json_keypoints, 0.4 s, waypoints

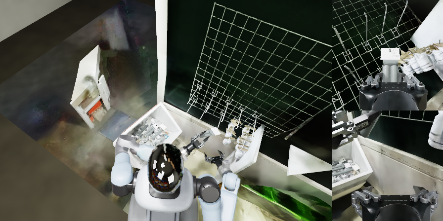R 300 -325 556, 78 23 -58, 27 -96 -2, 104. L 364 -266 723, 61 -75 26, -56 -64 -53, 42. Camera -115 -4 1821, 51 2 -86, 7 -100 1
{"right": {"points": [205.8, -352.7, 625.3, 283.1, -265.6, 557.1, 316.2, -384.7, 554.5]}, "left": {"points": [290.9, -176.6, 692.1, 347.0, -286.2, 706.4, 381.5, -246.7, 739.4]}}

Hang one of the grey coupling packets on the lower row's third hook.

{"left": {"points": [312.2, -188.2, 682.8, 370.0, -296.1, 698.0, 401.6, -260.2, 727.7]}}
